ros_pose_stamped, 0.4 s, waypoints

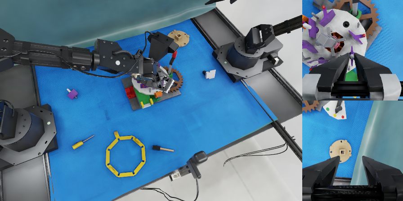R 137 -271 298, 34 48 -81, 81 29 51, 39. L -18 -27 135, 27 -42 -86, -84 -55 0, 7. Camera -331 135 646, 42 -20 -89, -39 -92 2
right_pose: {position: {x: 0.1369, y: -0.2713, z: 0.2982}, orientation: {x: 0.511, y: 0.803, z: 0.307, w: 0.016}}
right_gripper: {position: 0.0386}
left_pose: {position: {x: -0.0177, y: -0.0268, z: 0.1349}, orientation: {x: 0.850, y: -0.458, z: 0.228, w: 0.125}}
left_gripper: {position: 0.0066}

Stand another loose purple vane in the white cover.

right_pose: {position: {x: 0.1371, y: -0.2712, z: 0.2984}, orientation: {x: 0.510, y: 0.803, z: 0.307, w: 0.017}}
right_gripper: {position: 0.0399}
left_pose: {position: {x: -0.0167, y: -0.0255, z: 0.1245}, orientation: {x: 0.852, y: -0.458, z: 0.223, w: 0.117}}
left_gripper: {position: 0.0000}
